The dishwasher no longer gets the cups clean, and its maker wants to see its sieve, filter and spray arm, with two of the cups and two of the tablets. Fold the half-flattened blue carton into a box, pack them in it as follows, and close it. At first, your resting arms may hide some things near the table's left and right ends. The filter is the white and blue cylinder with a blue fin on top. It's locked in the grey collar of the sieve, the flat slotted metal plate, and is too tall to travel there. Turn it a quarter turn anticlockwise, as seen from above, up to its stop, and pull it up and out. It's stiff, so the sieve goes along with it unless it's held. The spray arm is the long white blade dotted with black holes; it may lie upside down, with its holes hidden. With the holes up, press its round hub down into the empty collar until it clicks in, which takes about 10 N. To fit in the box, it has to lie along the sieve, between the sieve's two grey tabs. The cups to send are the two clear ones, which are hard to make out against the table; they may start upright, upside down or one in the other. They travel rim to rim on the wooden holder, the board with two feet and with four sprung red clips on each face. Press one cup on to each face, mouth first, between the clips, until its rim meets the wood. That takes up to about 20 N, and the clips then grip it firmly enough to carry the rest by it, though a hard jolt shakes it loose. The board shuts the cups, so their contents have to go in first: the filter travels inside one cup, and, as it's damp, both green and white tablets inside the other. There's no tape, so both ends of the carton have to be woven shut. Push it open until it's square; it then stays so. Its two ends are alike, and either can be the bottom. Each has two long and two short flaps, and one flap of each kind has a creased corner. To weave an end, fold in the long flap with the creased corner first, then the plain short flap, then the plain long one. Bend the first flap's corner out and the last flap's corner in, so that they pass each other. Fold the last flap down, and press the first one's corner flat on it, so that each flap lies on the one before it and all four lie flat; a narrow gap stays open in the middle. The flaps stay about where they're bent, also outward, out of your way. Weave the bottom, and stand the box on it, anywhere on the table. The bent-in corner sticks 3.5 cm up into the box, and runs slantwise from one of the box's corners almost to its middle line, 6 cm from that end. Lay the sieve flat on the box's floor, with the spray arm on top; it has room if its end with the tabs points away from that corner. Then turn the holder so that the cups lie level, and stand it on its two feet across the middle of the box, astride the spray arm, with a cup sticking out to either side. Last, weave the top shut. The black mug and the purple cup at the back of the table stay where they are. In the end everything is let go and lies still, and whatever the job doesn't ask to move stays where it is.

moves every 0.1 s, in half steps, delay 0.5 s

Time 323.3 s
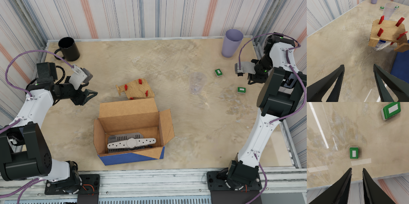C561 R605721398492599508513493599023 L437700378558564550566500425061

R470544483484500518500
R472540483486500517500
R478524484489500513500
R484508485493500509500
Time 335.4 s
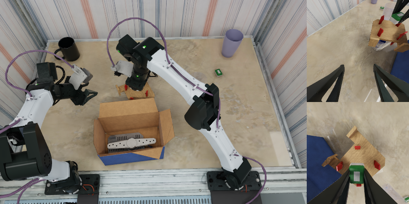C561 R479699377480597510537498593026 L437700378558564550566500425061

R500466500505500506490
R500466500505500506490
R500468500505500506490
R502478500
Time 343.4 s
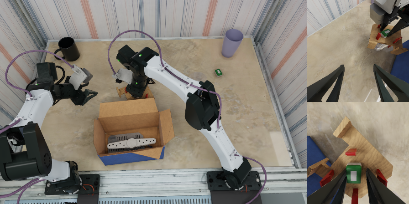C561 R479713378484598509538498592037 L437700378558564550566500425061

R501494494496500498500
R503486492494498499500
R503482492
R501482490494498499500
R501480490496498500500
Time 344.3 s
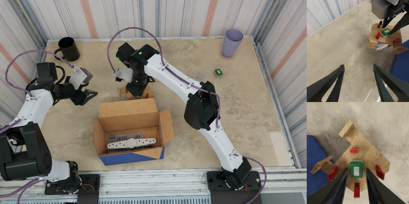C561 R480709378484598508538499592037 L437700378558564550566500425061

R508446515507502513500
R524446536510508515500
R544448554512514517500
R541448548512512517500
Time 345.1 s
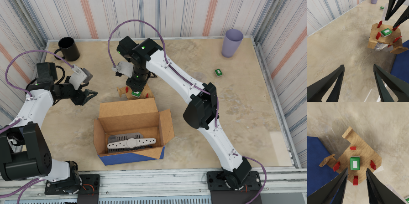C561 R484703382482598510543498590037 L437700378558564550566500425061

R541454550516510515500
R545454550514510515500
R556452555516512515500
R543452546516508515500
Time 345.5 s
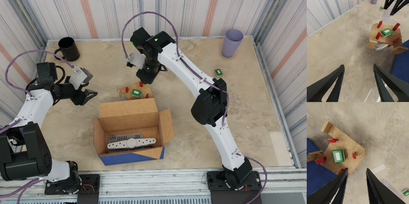C561 R493700390481597514551498586037 L437700378558564550566500425061

R545452548515508513500
R545452548516508515500
R554452555517510514500
R539452548517508514500
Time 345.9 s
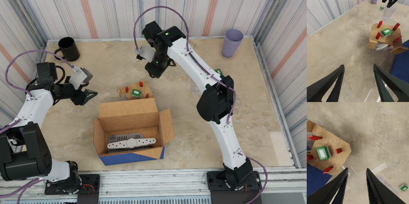C561 R501699396481597516558498582037 L437700378558564550566500425061

R545454552519510514500
R545456552521510514500
R554458557521512514500
R545460548519508512500
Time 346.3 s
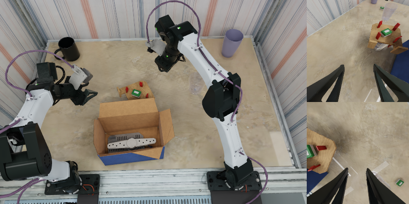C561 R510699403481596519564498577037 L437700378558564550566500425061

R552466543519510512500
R554478537519510510500
R562484538519510510500
R548474537521508510500
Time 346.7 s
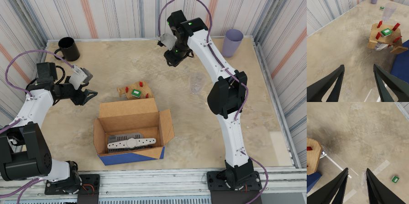C561 R520699410481595523571498570037 L437700378558564550566500425061

R550474535523508510500
R553482527521508508500
R562490522519508508500
R549482525519506508500
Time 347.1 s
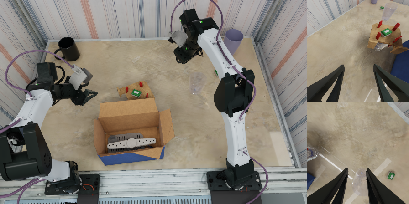C561 R530702414482595524577498564037 L437700378558564550566500425061

R553486525519508506500
R554488523519508506500
R564496518515508507500
R554488521517506504500
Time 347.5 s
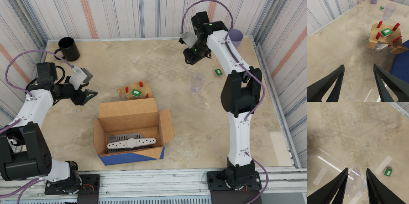C561 R541706416483595526582499558037 L437700378558564550566500425061

R556488523517508504500
R556494521517508504500
R566502518515508505500
R554494517514506503500
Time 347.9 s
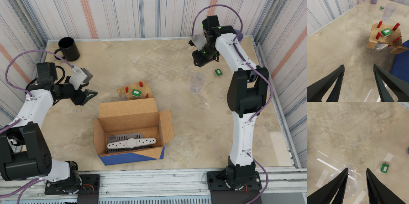C561 R553712417485595526587500550037 L437700378558564550566500425061

R558494518514506503500
R556500517512506503500
R557510512510508503500
R551512511508506501500
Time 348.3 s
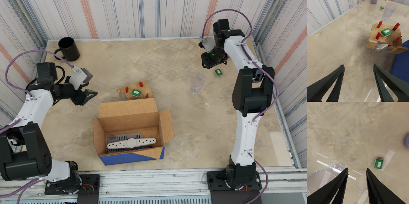C561 R561716418486596526590500544037 L437700378558564550566500425061

R540518514510504501500
R526520518510500501500
R516524515508498501500
R510526515506498501500
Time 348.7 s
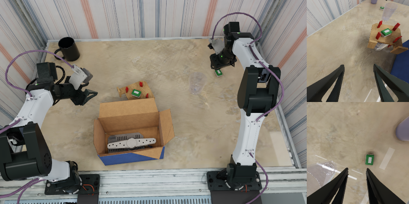C561 R572719418488595528593500538037 L437700378558564550566500425061

R505532512504496502500
R501538510
R501540506
R501536506
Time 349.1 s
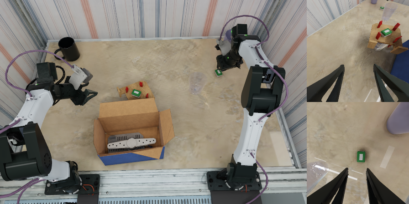C561 R577720419490595529594500534037 L437700378558564550566500425061

R501534508
R501532510
R501528510
R501524508
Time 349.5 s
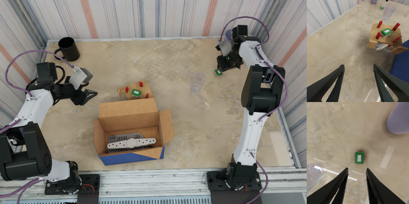C561 R578723419490595529594500534037 L437700378558564550566500425061

R501518508
R501516506
R500516504
R500514504
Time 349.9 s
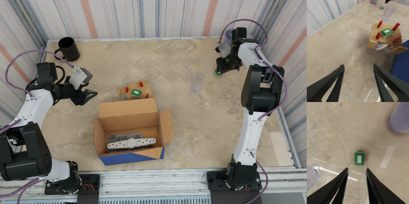C561 R578726419490595529594500534037 L437700378558564550566500425061

R501508506
R500502504
hold
hold
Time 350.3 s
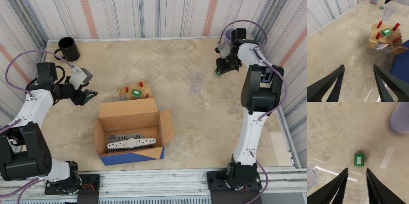C561 R578727420489595530594500535037 L437700378558564550566500425061

hold
hold
hold
R499508508500504500522
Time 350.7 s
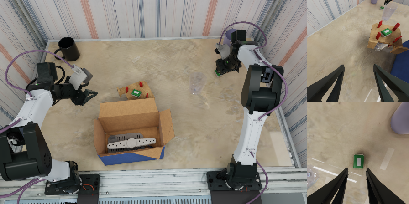C561 R578728421488594531593500536037 L437700378558564550566500425061

R500516516500506500522
R498528520502506500511
R496530522
R496520522504504500500
R496514519
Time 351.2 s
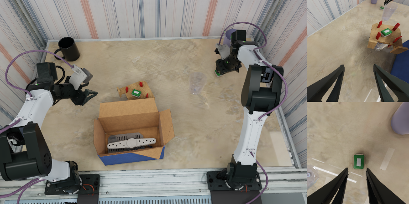C561 R578728420488594531593500536048 L437700378558564550566500425061

R497512512
R495514511
R495518507500504500500
R494524503
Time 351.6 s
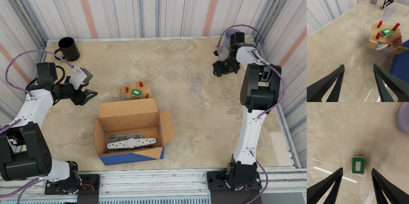C561 R578733422488595530594501535059 L437700378558564550566500425061

R494524501
R496518500
R496510500
R496506502
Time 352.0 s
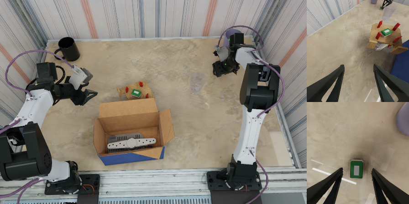C561 R578735423488594532594500535059 L437700378558564550566500425061

R496506500
R496504500
R498506500
R498504500
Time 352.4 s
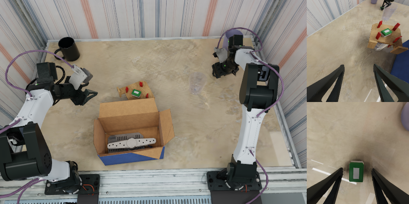C561 R578737423488594532594500535059 L437700378558564550566500425061

R498504500
R498504500
hold
hold
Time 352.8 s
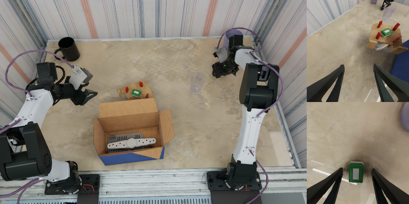C561 R578737423488594532594500533059 L437700378558564550566500425061

hold
hold
hold
hold
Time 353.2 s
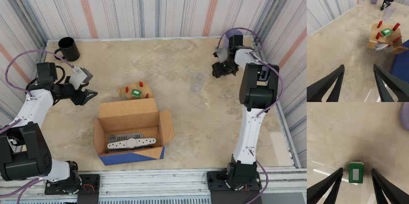C561 R578737423488594532594500533059 L437700378558564550566500425061

R498502498498500498460
R498502498498500498460
R500502496496500500476
R502502496496500500491
R502502496496500500491
R502502496498500500491
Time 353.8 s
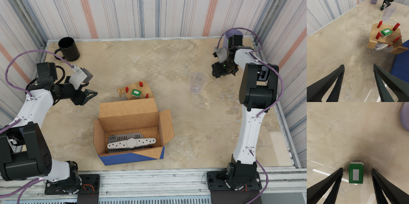C561 R578737424489594532594500533033 L437700378558564550566500425061

R502502496
R502502496
R502502496
R502502496
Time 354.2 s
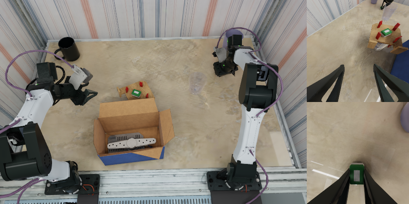C561 R578737424489594532594500533025 L437700378558564550566500425061

R502502496
R502502496
R501484490494500501490
R500466482492500501490
R498444480492500501490
R494424484496498500490
R481406492502494500490
R468390501512492499490
R437370492514484499490
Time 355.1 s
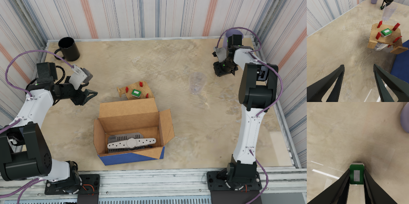C561 R577737423489595530594501533025 L437700378558564550566500425061

R414348480516478500490
R433358489520482500490
R428352485520480500490
R425354475518480502490
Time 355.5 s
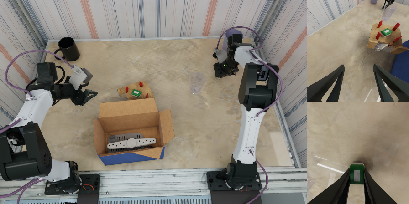C561 R575735417488597520594505535025 L437700378558564550566500425061

R412350464516476502490
R431366477518480502490
R427360473518480502490
R424360467516478502490
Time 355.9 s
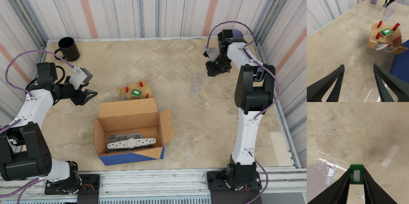C561 R562724413486597519590505544025 L437700378558564550566500425061

R411350456514476503490
R432368464517480504490
R438378466517482504490
R447390467517484504490
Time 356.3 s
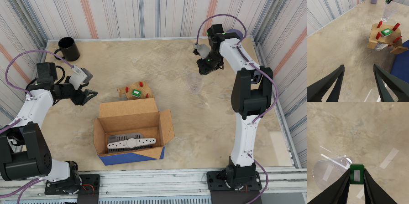C561 R550714408484597517585505553025 L437700378558564550566500425061

R439390470517484506490
R449402477519486506490
R441412474517484506490
R439420472517484508490
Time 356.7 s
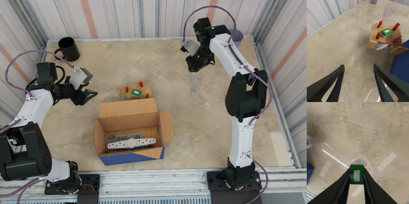C561 R537704402482597515578505563025 L437700378558564550566500425061

R427416473519482508490
R440424480519486508490
R436432478519486510490
R436444478517486508490
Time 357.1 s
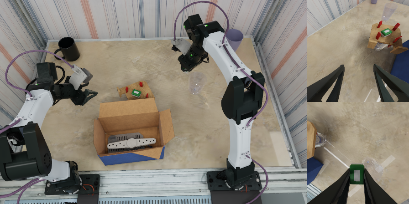C561 R528698398481597514572504569025 L437700378558564550566500425061

R423446475517484510490
R436446484517488510490
R434452482515486511490
R432460481513486509490
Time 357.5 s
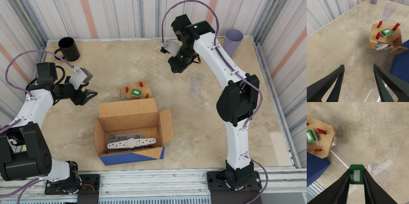C561 R517694394479597514565503576026 L437700378558564550566500425061

R423466475511484509490
R436468480509488507490
R435470476507486507490
R433468474507486507490
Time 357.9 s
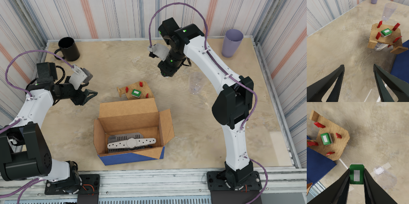C561 R507693388476596514557502582026 L437700378558564550566500425061

R424468467507484507490
R439468472507486507490
R443470473507488507490
R450472481507490507490
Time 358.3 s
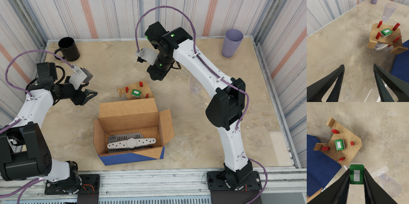C561 R496693384475596512549502587026 L437700378558564550566500425061

R461470492507494509490
R466476499509496511490
R466480503512496515490
R471486509514498515490
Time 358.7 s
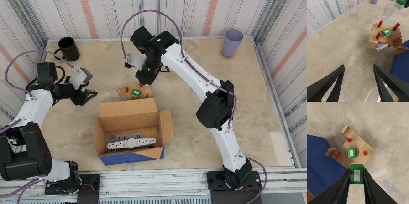C561 R485694378474596510540502591026 L437700378558564550566500425061

R475490511514498515490
R475472513516500517490
R479454514518500518490
R481446512518500518490
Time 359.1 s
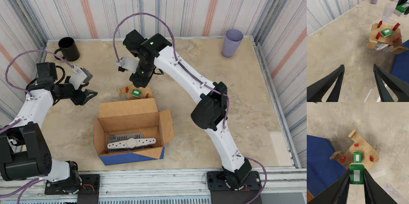C561 R481695377473596509538502592026 L437700378558564550566500425061

R486450505516500517490
R490446503514500517490
R490442503514500517490
R488432505516500519490
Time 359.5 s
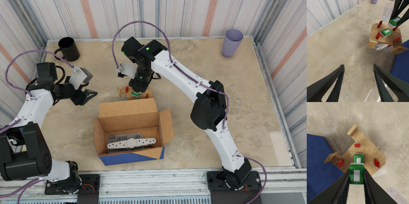C561 R480703377475597507538503593026 L437700378558564550566500425061

R487426507518500520490
R487424507518500520490
R485420510518500520490
R485422510518500520490
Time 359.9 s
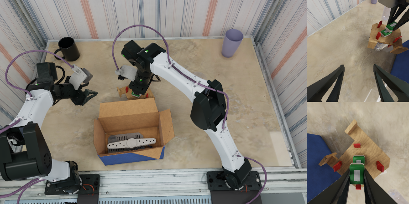C561 R481707376478597505538504593026 L437700378558564550566500425061

R487422509518500518490
R489428507516500517490
R490444503511500513490
R492468503507500507490
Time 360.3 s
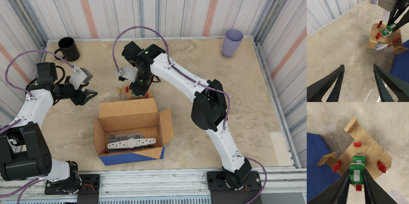C561 R481708376477597505538504593026 L437700378558564550566500425061

R494488503
R496498502
R496500502
R498500502
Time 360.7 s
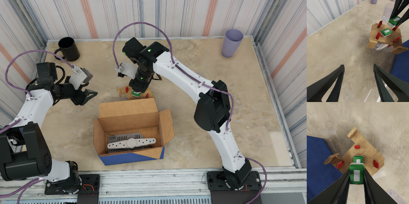C561 R480700377471595511537501593026 L437700378558564550566500425061

hold
hold
hold
hold
R500504502
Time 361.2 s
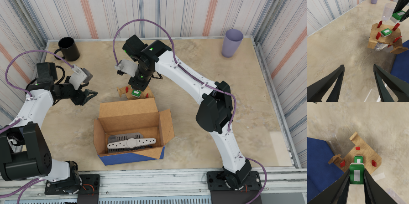C561 R480698377470594512537500593026 L437700378558564550566500425061

R500504502
R500504500
R500508500
R502510500
R502510500
R496518502498500500490
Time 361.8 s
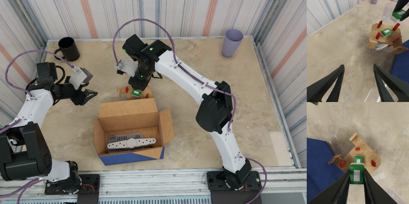C561 R479697377469594513537500593026 L437700378558564550566500425061

R491526507500500502490
R491536509
R493546507
R496546502
R496542502
R498540502
R498534500
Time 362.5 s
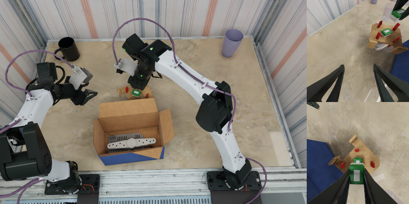C561 R478698378468594514537499593026 L437700378558564550566500425061

R498528500
R500524498498502500490
R504522496
R505526493496500498490
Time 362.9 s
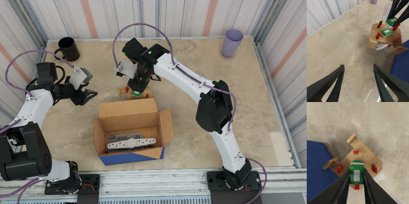C561 R478703379468594513537499593026 L437700378558564550566500425061

R507524493
R504514496
R504512496
R506510495
